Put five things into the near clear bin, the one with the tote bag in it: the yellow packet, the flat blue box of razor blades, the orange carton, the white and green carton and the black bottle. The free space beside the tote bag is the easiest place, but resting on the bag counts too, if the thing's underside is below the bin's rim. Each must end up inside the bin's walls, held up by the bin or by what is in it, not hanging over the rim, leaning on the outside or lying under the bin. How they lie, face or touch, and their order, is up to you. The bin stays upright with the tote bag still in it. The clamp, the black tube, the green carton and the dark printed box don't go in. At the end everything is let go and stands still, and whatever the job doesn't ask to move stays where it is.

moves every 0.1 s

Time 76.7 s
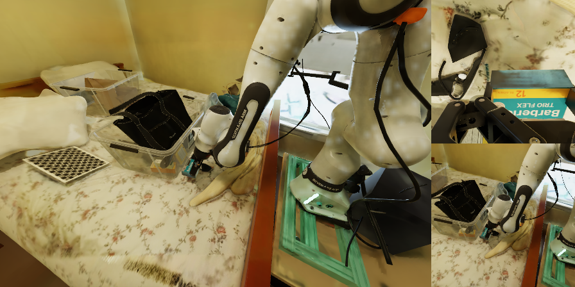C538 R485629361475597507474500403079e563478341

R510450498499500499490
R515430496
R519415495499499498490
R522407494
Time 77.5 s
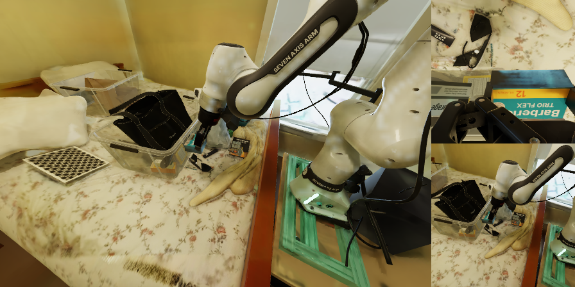C538 R492584359479598503474498403079e601461334

R476430515500499496490
R450447525500498494490
R426472534500498493490
R410493539500497492490
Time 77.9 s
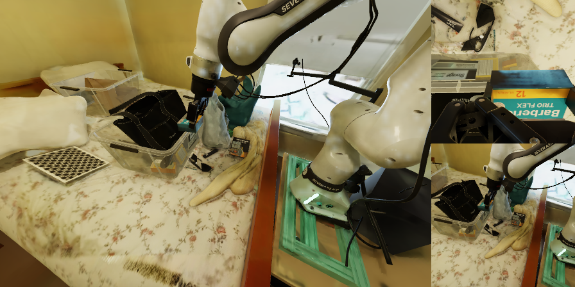C538 R484564363483598502474498404079e604461334

R402514539500497491490
R398526538499497490490
R410544529499497493490
R423557521499496497490
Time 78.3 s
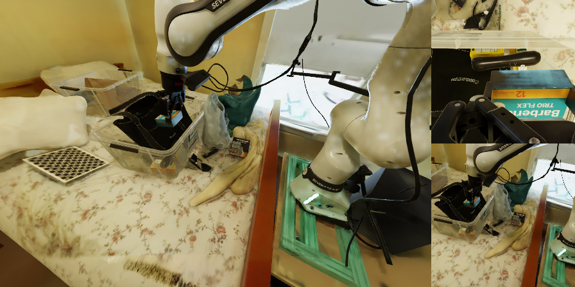C538 R462569372490599502474500403079e580467338

R447569509500496501490
R465573501500496504490
R477571495500496507490
R484567492500496508490
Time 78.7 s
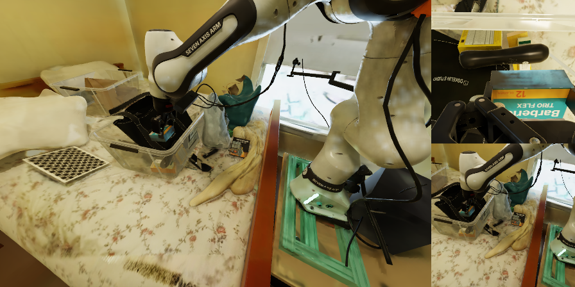C538 R454588372489599503476500403079e566475340

R491559493500496507490
R494552495500497505490
R495546498500497504490
R494544499500498504490
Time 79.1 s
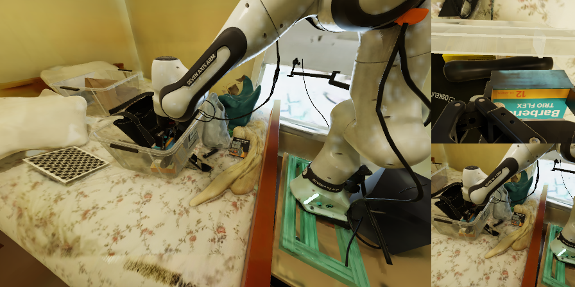C538 R454602370487599504477501403079e561479341

R494541500499498503490
R494539500499498503490
R493532501499498503490
R492527501499498503490
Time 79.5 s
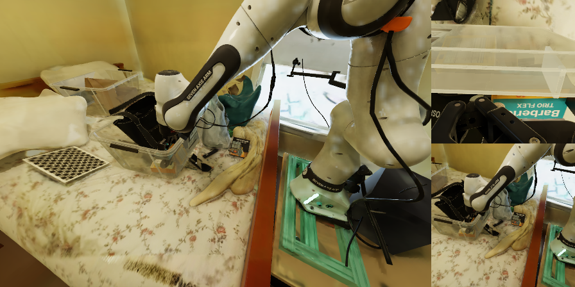C538 R455610370487599504477501403079e558482341

R492520501499498503490
R492515501499498504490
R492511501499498504514
R492509501499498503509
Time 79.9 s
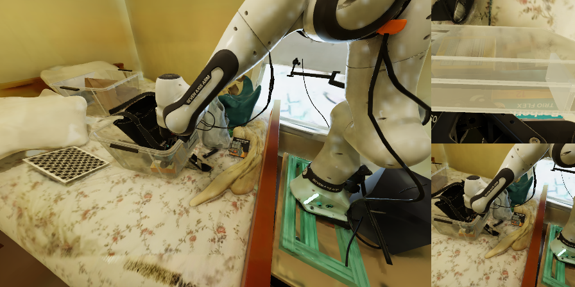C538 R455612370487599504477501403081e557483341

R493509501499498503509
R493509501499498503506
R494509502499498502500
R497508502
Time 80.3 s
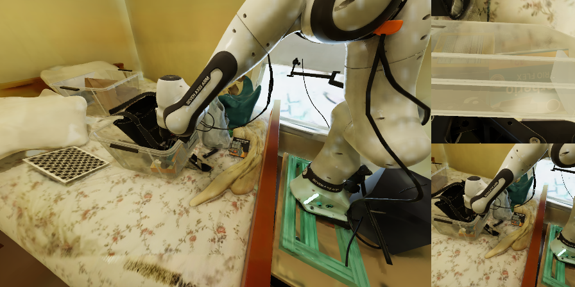C538 R453613370485599503478500402088e556484342

R498506501
R497502500
R497499499
R497498499
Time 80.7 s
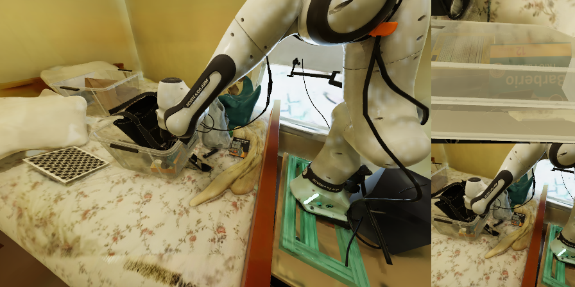C538 R453615370484599503479499402088e555484343

R498498500
hold
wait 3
R500489500
R500478500
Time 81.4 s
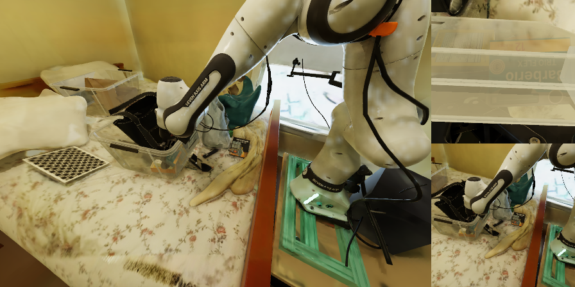C538 R452614370483599503479499402088e556484343

R499458501
R501440502
R503425507500501496500
R505418512500502494500
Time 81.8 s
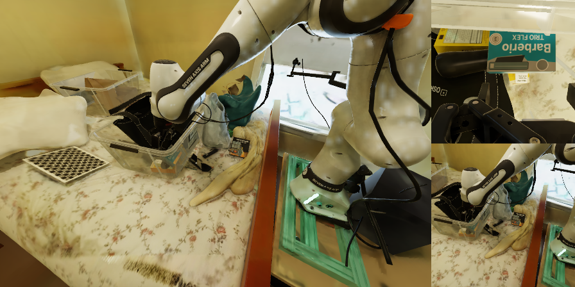C538 R449600370484599502479498402088e560480342

R507418516500502493500
R506421519500502492500
R506434519500502493500
R505446518501502493500
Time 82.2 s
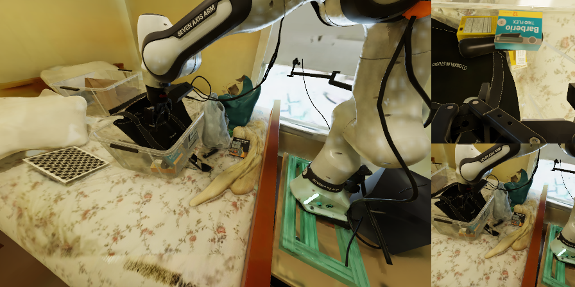C538 R449576374490599499477497403088e565476342

R506468514502501495500
R506484510502501496500
R507495508503500497500
R507499507503500497500
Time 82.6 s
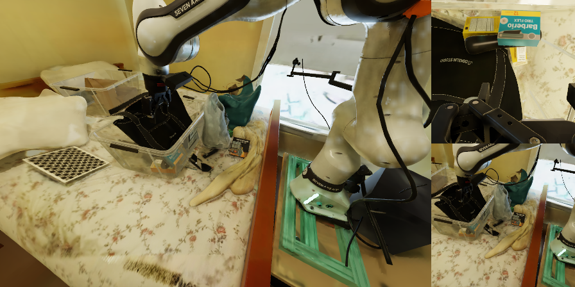C538 R449571375491600498476496403088e566475343

R507500507503500497500
R506500507503500498500
R505499506503501498500
R503499504
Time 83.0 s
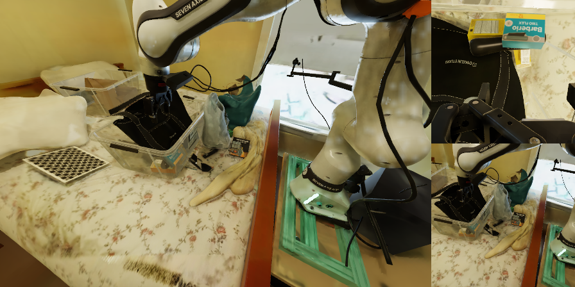C538 R450571377493600500477499403088e566475343

R502498501
hold
R500498498
R500499498
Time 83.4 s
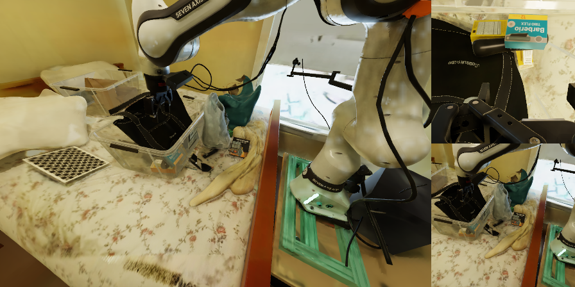C538 R450571377494600501476500403088e566475343

hold
hold
hold
hold
